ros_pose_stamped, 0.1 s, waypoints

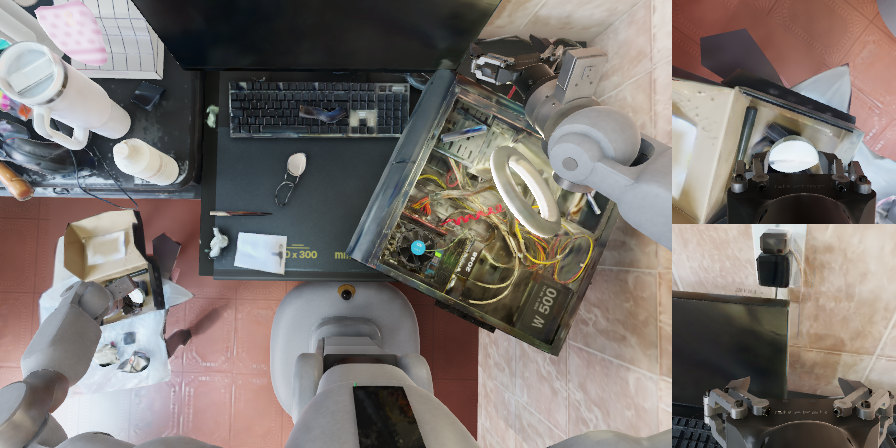R 657 -221 312, 80 12 -59, 16 -99 1, 102. L 134 647 -248, -6 8 -100, -82 -57 0, 59. Camera 295 74 971, 5 -2 -100, 2 -100 2
right_pose: {position: {x: 0.6569, y: -0.2210, z: 0.3115}, orientation: {x: -0.890, y: -0.072, z: -0.450, w: 0.030}}
right_gripper: {position: 0.1018}
left_pose: {position: {x: 0.1340, y: 0.6467, z: -0.2478}, orientation: {x: -0.886, y: 0.461, z: 0.043, w: 0.021}}
left_gripper: {position: 0.0595}

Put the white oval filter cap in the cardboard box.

left_pose: {position: {x: 0.1356, y: 0.6470, z: -0.2549}, orientation: {x: -0.887, y: 0.459, z: 0.044, w: 0.021}}
left_gripper: {position: 0.0572}
